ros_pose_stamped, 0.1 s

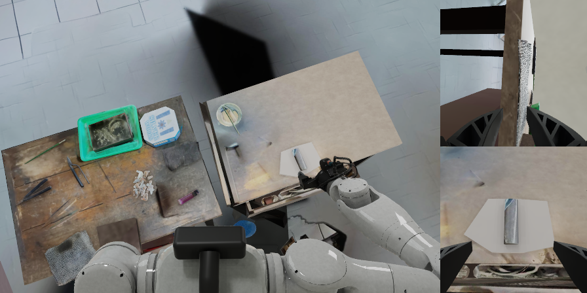R 320 -342 103, 55 21 -81, 35 -94 0, 88. L -37 461 8, 84 48 -24, 21 12 97, 35. Camera 39 -23 1246, 31 1 -95, 0 -100 -1
right_pose: {position: {x: 0.3205, y: -0.3421, z: 0.1029}, orientation: {x: -0.936, y: -0.172, z: -0.304, w: 0.054}}
right_gripper: {position: 0.0879}
left_pose: {position: {x: -0.0372, y: 0.4607, z: 0.0075}, orientation: {x: 0.395, y: 0.683, z: 0.532, w: 0.307}}
left_gripper: {position: 0.0349}

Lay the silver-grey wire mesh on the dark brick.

right_pose: {position: {x: 0.3206, y: -0.3420, z: 0.1031}, orientation: {x: -0.936, y: -0.171, z: -0.304, w: 0.054}}
right_gripper: {position: 0.0894}
left_pose: {position: {x: -0.0210, y: 0.4694, z: 0.0074}, orientation: {x: 0.395, y: 0.681, z: 0.534, w: 0.308}}
left_gripper: {position: 0.0299}
